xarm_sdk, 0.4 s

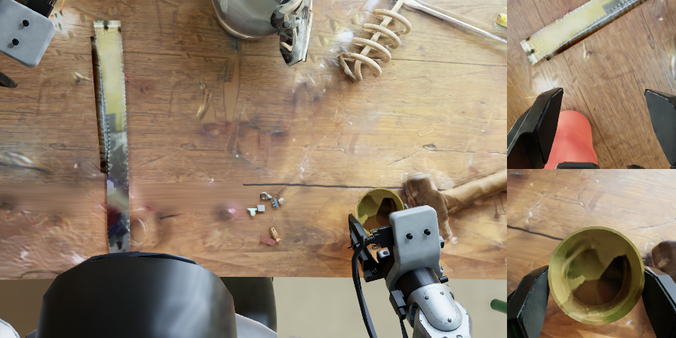R 137 -268 50, 67 17 -72, 23 -97 -1, 60. L 302 154 90, -23 -39 -89, -90 43 4, 64. Camera 147 7 853, 5 -14 -99, 3 -99 15
right.set_servo_cartesian([136.6, -268.2, 49.8, -179.5, -43.9, 13.2])
right.set_gripper_position(628)
left.set_servo_cartesian([302.2, 154.0, 89.7, 177.3, -27.0, -114.3])
left.set_gripper_position(662)

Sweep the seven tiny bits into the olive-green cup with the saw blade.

right.set_servo_cartesian([109.8, -256.9, 49.8, -179.3, -44.3, 12.7])
right.set_gripper_position(479)
left.set_servo_cartesian([309.0, 138.5, 82.7, 178.4, -21.0, -126.1])
left.set_gripper_position(648)
